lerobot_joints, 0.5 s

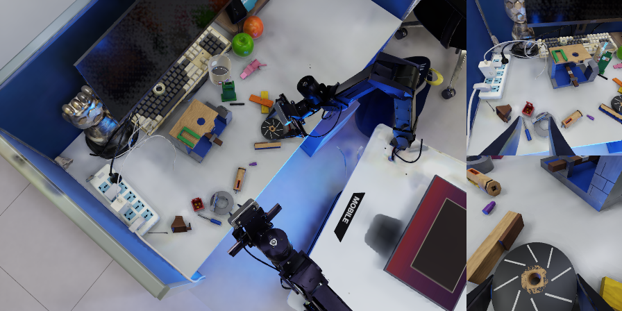R joints 8 111 39 32 -40 -29, 383 -138 16, 48 72 -50, 83 -56 -1, 76. L joints -18 57 56 -24 -1 1, 336 208 291, 86 -26 -45, -29 -96 0, 26. Camera 269 337 1332, 14 -23 -96, -86 -50 0
{"right_j1.pos": 7.9, "right_j2.pos": 110.9, "right_j3.pos": 39.5, "right_j4.pos": 32.4, "right_j5.pos": -40.4, "right_j6.pos": -29.0, "right_grip.pos": 86, "left_j1.pos": -17.7, "left_j2.pos": 57.4, "left_j3.pos": 56.3, "left_j4.pos": -23.9, "left_j5.pos": -0.6, "left_j6.pos": 0.7, "left_grip.pos": 29}

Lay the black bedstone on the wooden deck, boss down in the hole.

{"right_j1.pos": 8.0, "right_j2.pos": 110.9, "right_j3.pos": 39.4, "right_j4.pos": 33.3, "right_j5.pos": -39.6, "right_j6.pos": -28.5, "right_grip.pos": 71, "left_j1.pos": -17.7, "left_j2.pos": 57.4, "left_j3.pos": 56.3, "left_j4.pos": -23.9, "left_j5.pos": -0.6, "left_j6.pos": 0.7, "left_grip.pos": 30}
